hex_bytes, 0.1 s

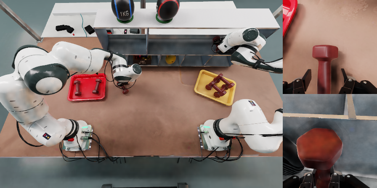R 639 721 727, 13 78 61, -99 14 3, 27. L -181 902 424, -41 90 12, 81 30 50, 62. Camera 935, -1 94 35, 100 1 0

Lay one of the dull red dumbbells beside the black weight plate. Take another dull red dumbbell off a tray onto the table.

7F87FD8008078008098D48008008008008008004BE
